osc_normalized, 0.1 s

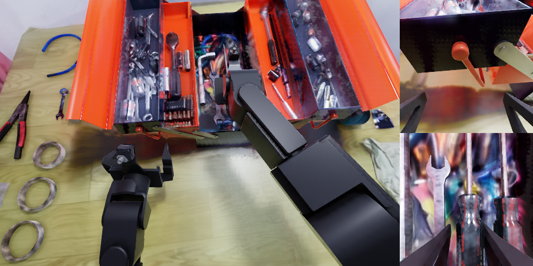R 629 6 67, 45 1 -89, 4 -100 1, 41. L 444 227 106, 93 0 -37, -1 -100 -1, 99. Camera 289 93 556, 40 0 -92, 1 -100 0

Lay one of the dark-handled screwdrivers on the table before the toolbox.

[0.004, 0.002, 0.005, -0.013, -0.007, 0.008, 0.58, 0.000, 0.000, 0.000, 0.000, 0.000, 0.000, -0.99]
